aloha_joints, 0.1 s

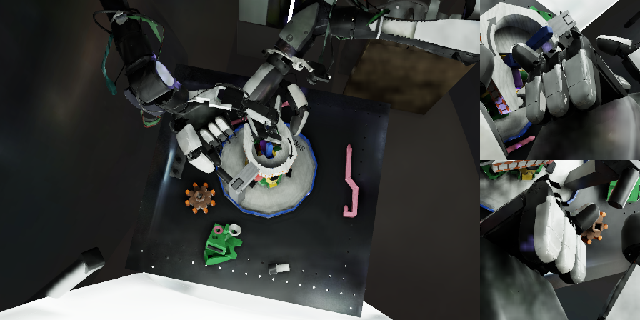R joints -2 -66 75 -158 76 -61, 493 -86 157, 84 36 -41, 51 -25 82, 25, tips 19 97 73, 20 48 77, 16 74 8, 35 72 0, 52 73 -14. L joints 21 -81 31 -86 -64 -129, 406 44 172, 55 48 -68, 63 -78 -4, 21, tips 33 -92 67, 30 -44 68, 20 -72 11, 36 -69 -3, 50 -67 -14. Camera 735 22 1182, -25 -5 -97, -22 98 0
[0.372, -1.406, 0.546, -1.497, -1.116, -2.244, 0.22, 0.033, -0.092, 0.067, 0.030, -0.044, 0.068, 0.020, -0.072, 0.011, 0.036, -0.069, -0.003, 0.050, -0.067, -0.014, -0.033, -1.158, 1.303, -2.751, 1.324, -1.071, 0.26, 0.019, 0.097, 0.073, 0.020, 0.048, 0.077, 0.016, 0.074, 0.008, 0.035, 0.072, 0.000, 0.052, 0.073, -0.014]

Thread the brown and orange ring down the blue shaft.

[0.319, -1.356, 0.493, -1.473, -1.076, -2.192, 0.28, 0.033, -0.092, 0.067, 0.030, -0.044, 0.068, 0.021, -0.072, 0.011, 0.036, -0.069, -0.003, 0.050, -0.067, -0.014, -0.014, -1.045, 1.278, -2.666, 1.282, -0.897, 0.36, 0.019, 0.098, 0.073, 0.020, 0.047, 0.077, 0.016, 0.074, 0.008, 0.035, 0.072, 0.000, 0.052, 0.073, -0.014]
